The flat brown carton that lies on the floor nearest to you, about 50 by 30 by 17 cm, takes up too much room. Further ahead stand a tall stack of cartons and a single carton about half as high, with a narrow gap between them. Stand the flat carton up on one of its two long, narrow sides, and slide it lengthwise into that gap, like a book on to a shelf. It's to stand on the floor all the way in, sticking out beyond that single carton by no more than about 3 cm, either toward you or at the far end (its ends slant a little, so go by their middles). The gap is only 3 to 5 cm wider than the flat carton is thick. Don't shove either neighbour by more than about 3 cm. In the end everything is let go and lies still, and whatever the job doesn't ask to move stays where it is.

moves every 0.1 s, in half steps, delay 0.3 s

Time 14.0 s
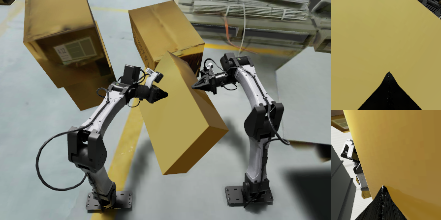C557 R526660384404521484524596483000 L500671382584549523547454425000

R408540473501486474500 L455506469464494494500
R403540472506486474500 L448506466462490495500
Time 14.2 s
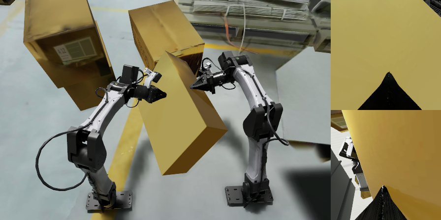C557 R523659383404524483527595483000 L499672381585549521547450427000

R398540473509488471500 L447508464462488495500
R394540471509490471500 L443508462462486495500
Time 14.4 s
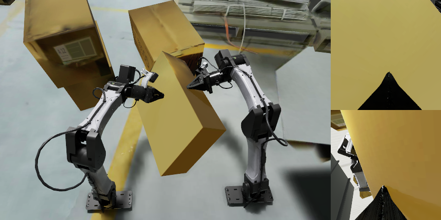C557 R519658381405526481529594483000 L496672380586548519547444432000

R392538470512492472500 L442508461462486495500
R392538470512496472500 L440510462461484494500
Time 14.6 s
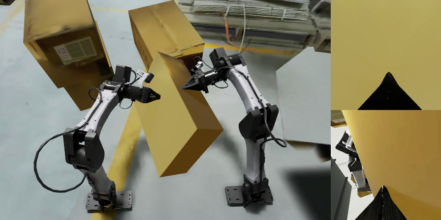C557 R514657379407529479532594486000 L491672379585549518549438438000

R393538472513500471500 L442510461462484493500
R396536472514504472500 L445512461463484490500
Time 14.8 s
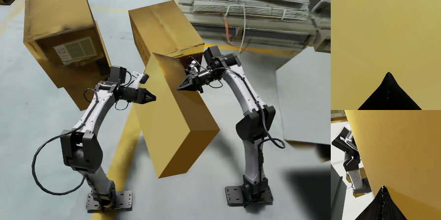C557 R508656377408533478536593490000 L486673377584550518551434446000

R400532474514508475500 L447510462464484491500
R405524475517510480500 L453510463466484490500
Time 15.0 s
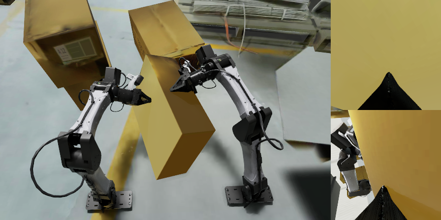C557 R501655375410538478540591495000 L481674375583552518554429455000

R410514479518510484500 L457508465467484489500
R418506483523510488500 L466506468472486488500
